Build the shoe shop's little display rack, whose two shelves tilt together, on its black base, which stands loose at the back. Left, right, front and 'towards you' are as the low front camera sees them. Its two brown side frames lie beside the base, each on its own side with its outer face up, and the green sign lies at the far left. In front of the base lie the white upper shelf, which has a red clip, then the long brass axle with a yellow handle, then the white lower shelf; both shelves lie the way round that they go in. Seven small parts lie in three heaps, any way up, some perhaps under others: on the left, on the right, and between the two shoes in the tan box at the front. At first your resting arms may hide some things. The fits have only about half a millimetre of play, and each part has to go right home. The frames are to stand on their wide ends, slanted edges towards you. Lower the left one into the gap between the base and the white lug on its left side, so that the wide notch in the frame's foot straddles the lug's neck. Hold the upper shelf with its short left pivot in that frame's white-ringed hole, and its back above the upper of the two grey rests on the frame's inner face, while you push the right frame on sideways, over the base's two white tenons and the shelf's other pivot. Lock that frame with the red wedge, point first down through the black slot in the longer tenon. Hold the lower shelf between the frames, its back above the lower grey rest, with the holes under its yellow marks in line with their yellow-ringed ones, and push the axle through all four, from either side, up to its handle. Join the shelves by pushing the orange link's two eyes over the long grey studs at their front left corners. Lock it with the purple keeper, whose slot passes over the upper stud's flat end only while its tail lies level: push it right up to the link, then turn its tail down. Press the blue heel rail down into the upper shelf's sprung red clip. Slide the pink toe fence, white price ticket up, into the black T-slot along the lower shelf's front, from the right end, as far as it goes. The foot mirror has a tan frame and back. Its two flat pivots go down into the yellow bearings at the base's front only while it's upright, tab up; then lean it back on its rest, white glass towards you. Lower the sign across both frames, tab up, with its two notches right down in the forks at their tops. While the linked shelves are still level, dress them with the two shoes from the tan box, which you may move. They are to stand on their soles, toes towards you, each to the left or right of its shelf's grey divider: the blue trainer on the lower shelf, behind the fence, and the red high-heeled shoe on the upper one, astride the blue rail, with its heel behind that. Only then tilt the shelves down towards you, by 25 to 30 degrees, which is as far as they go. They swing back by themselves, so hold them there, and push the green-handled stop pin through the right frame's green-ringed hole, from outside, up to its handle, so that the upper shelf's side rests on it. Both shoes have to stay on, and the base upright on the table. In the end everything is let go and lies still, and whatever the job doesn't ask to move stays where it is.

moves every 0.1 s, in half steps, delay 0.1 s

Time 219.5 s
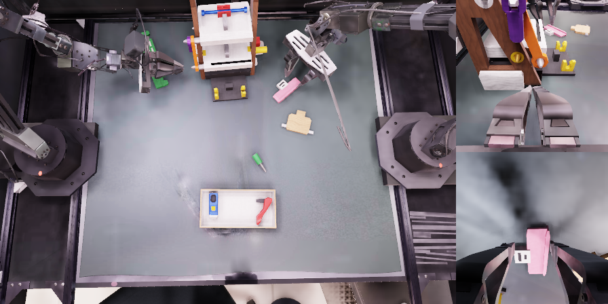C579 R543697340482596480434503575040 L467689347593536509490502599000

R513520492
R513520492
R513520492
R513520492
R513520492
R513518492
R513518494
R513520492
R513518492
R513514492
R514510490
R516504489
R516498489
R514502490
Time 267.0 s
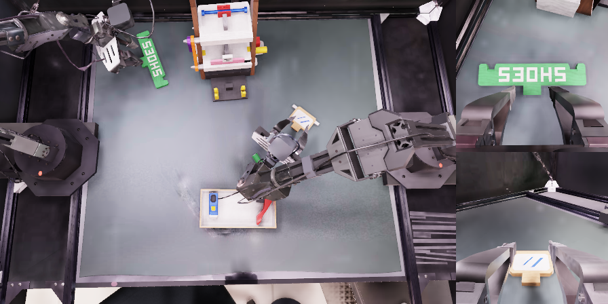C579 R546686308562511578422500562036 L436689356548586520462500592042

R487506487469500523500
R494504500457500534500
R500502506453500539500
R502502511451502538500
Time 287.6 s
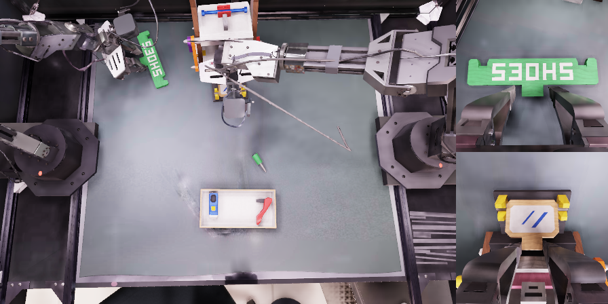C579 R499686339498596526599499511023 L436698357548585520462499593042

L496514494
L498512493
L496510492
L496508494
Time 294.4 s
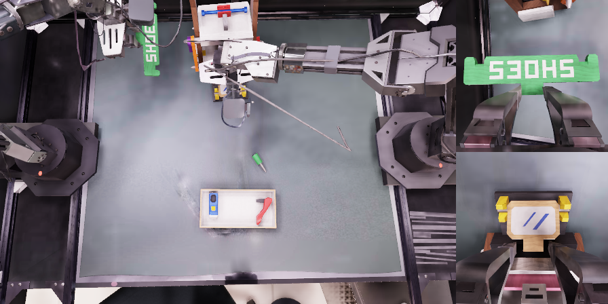C579 R500686339499597526599498510036 L442666356522595524500476597026

R536442457490524509500 L556354515533542541490
R559448438487540513500 L558356515535544541490
R583458423482554515500 L563364515534544543490
R598468415478562516500 L567366514534544543490
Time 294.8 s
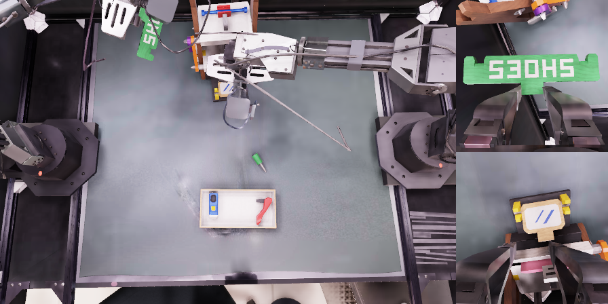C579 R506676333497598521599505491036 L451644358504593537535464586026

R603472412475566517500 L572378512534544543490
R606476411475568517500 L576386511534544543490
R608478412476568515500 L581400510535542541490
R608480410476566515500 L583412509535542541490
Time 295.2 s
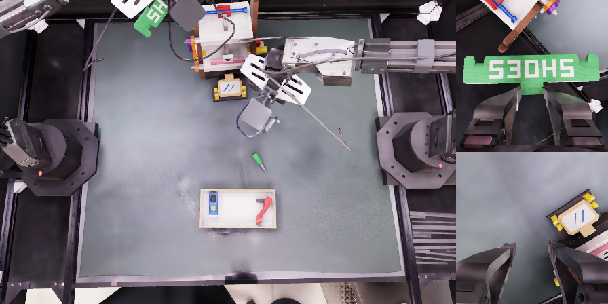C579 R523669319491599511585513450036 L463627360491584554569467564026

R608480412476566515500 L590430507535544541490
R608482412474566514500 L595444507535544539490
R607484414474566514500 L599466508533544539490
R607486414476566515500 L603480507533542539490
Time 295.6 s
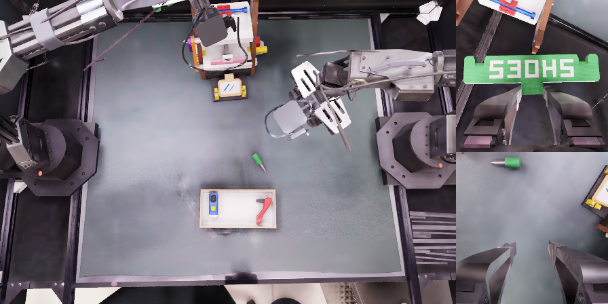C579 R541662303481598503554513417036 L479621362486569571592483535026

R604488417477564513500 L588498513530536531490
R601492420477562511500 L575508517525528521490
R579498440483546507500 L542510527516516508490
R560506459489530502500 L518508534511508499490
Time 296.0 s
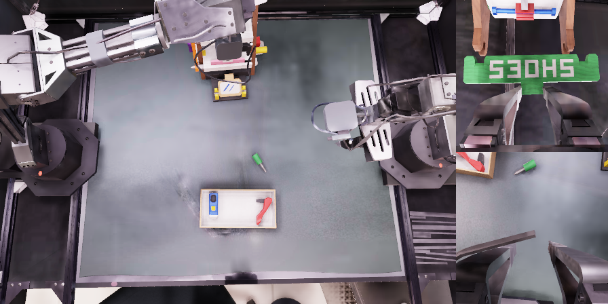C579 R558656289468595498514503401036 L494626365489556582599501513026

R534516482497516497500 L503498528506504496490
R517520493500506494500 L495496526506500496490
R508522501503500492500 L495486515504498493490
R506522500501500492500 L496478507504498493490
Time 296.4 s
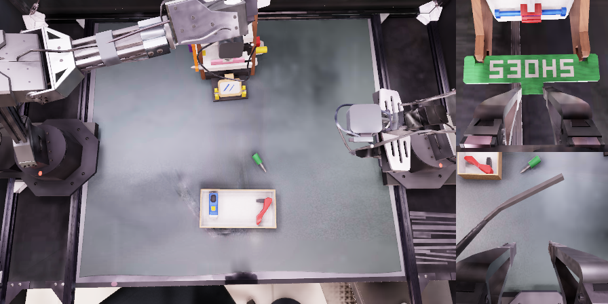C579 R563654285464593498504499400036 L496630369491554584600502509026

R506524500501500490500 L497474503504498493490
R506524502501500490500 L497474503504498493490
R504518501501500492500 L497474501504498493490
R502512501 L497474501504500493490
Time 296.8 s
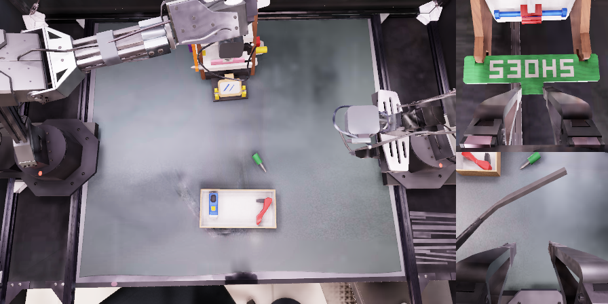C579 R563656285466594498504500400036 L496631369491554584600502509026

R500506500 L497476501
L497476501
L496480499
L498486499
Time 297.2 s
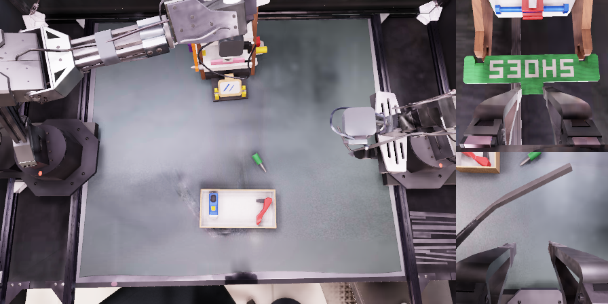C579 R564657284468595498504500400036 L496629369492553584600500509026

L498490499
hold
hold
hold
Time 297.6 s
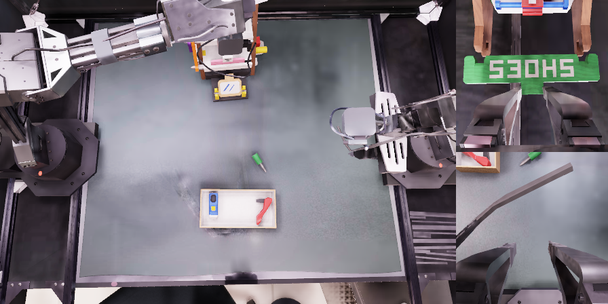C579 R564657284468595498504500400036 L495627369492553585600499510026

hold
L500500500501498496490
L498500499503498492490
L497504497505498491490
L496512499505500491490
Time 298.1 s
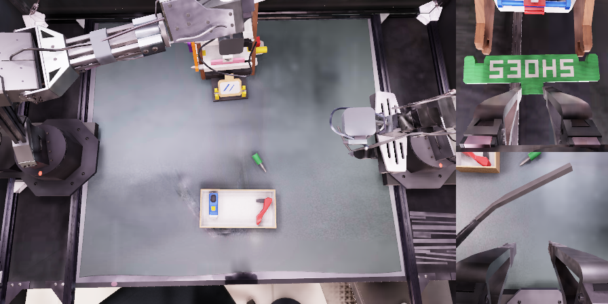C579 R564657284468595498504500400036 L495627369493552585599496511026

L499520497
L499524497
L499526497
L501526498
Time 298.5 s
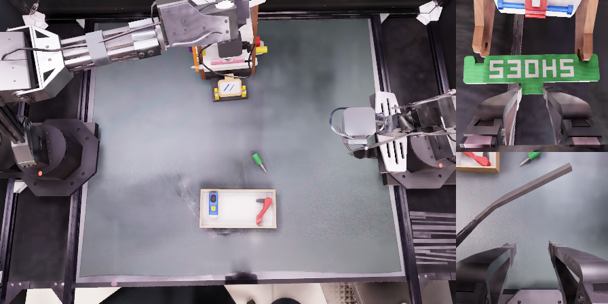C579 R564657285468595498504500400036 L494630370495551586599492511026

L501524498
L501524498
L501518498
L503522497
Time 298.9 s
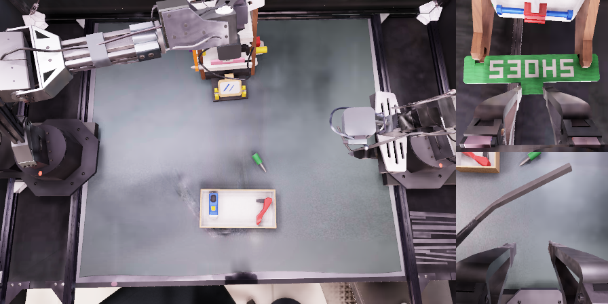C579 R564657285468595498504500400036 L494632370495550587599492510026

L506526496498500506490
L508530496496500511490
L510534495495500515490
L511534498495498515490
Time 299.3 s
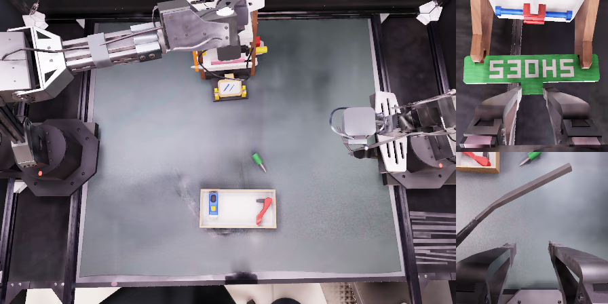C579 R564657285468595498504500400036 L494633370494550587599494510026

L509526497496500511490
L507520498499500508490
L507516498
L507514498
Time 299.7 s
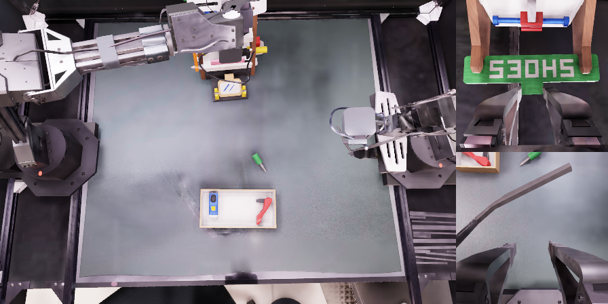C579 R564657285468595498504500400036 L495635369491550586599499511026

L507512498
L507514498
L504510499
L503508497
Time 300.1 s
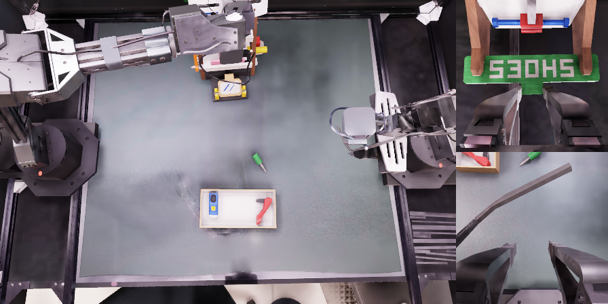C579 R564657285468595498504500400036 L495636369490550586599500511026

L503508499
L503508499
L501504498
L500506500
L500506500
L501504498
L501504498
L501504498
L500506500
L501504498
L501506498
hold
L500504500
L501502498498500499516
L500502500500500500516
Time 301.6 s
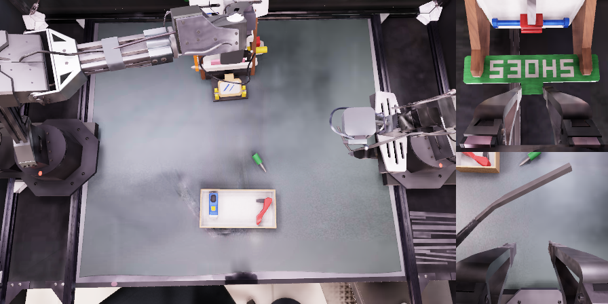C579 R564657285468595498504500400036 L495636369490550586599501511027

L500500500500500500513
L498486506
L496484505
L496486505
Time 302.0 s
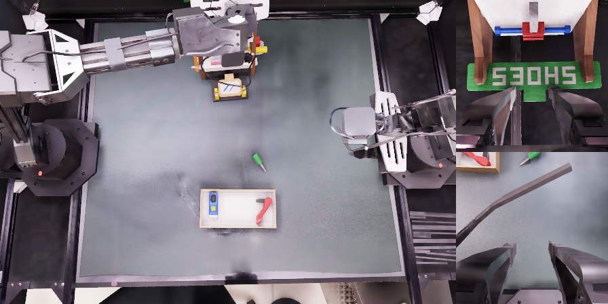C579 R564657285468595498504500400036 L496638369490551585599501511041

L497488503
L499490502
L498492499
L500494500
